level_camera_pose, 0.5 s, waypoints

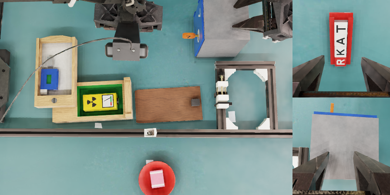R 194 628 291, -62 79 1, 1 -1 100, 32. L -47 745 304, -1 100 0, -100 -1 4, 47. Camera 804, -1 98 18, 100 1 0
R549657323438579501501499600032 L488686326499600500400499504047

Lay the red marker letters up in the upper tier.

R549657323438579501501499600030 L489693327499600500400499505028
